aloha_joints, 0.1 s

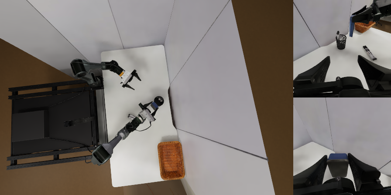R joints 33 111 -67 4 -23 -4, 459 23 232, 79 55 -28, 57 -82 -1, 56. L joints 13 87 -33 82 -52 -47, 346 214 181, 66 -60 -44, -67 -74 0, 84. Camera 392 -58 1320, 2 14 -99, 99 -13 0
[0.224, 1.510, -0.567, 1.436, -0.904, -0.812, 0.84, 0.584, 1.934, -1.173, 0.065, -0.399, -0.072, 0.56]

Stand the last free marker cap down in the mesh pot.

[0.224, 1.510, -0.567, 1.436, -0.904, -0.812, 0.85, 0.586, 2.102, -1.385, 0.058, -0.448, -0.069, 0.15]
